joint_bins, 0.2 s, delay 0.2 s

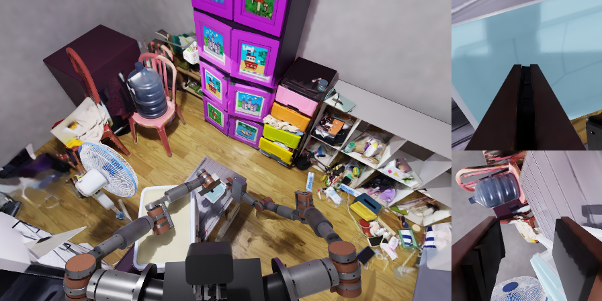R joints -49 82 4 -33 83 -24 96, 614 -84 88, 76 56 -33, -46 10 -88, 31. L joints -139 -109 147 -25 -34 60 -84, 553 28 102, 9 -14 -99, 50 -85 17, 0. Camera -94 -34 1548, 54 -2 -84, -5 -100 0

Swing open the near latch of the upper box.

117 110 145 88 157 133 63 233 128 128 128 128 128 128 128 0
